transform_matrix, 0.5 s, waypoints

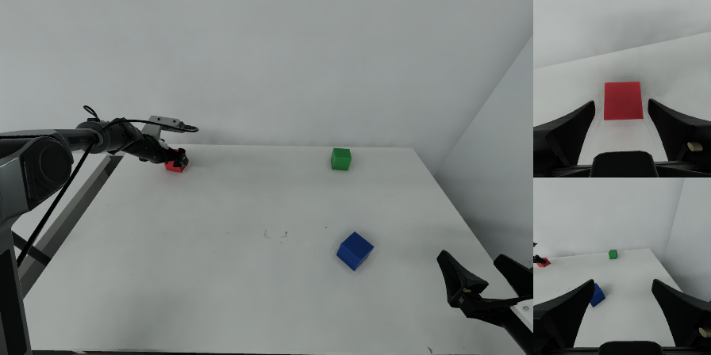R 181 -291 169, 97 3 -23, 1 -99 -10, 94. L 565 317 40, 58 -13 -80, -22 -98 0, 86. Camera 13 25 506, 72 0 -70, 1 -100 1
right matrix: 0.233 0.006 0.972 0.181 -0.099 -0.995 0.030 -0.291 0.967 -0.103 -0.231 0.169; gripper: 0.094
left matrix: 0.782 -0.217 0.584 0.565 -0.174 -0.976 -0.129 0.317 0.598 -0.001 -0.801 0.040; gripper: 0.086

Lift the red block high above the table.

right matrix: 0.318 0.131 0.939 0.198 0.015 -0.991 0.133 -0.267 0.948 -0.028 -0.317 0.174
left matrix: 0.772 -0.216 0.598 0.569 -0.177 -0.976 -0.124 0.315 0.611 -0.010 -0.792 0.041; gripper: 0.005
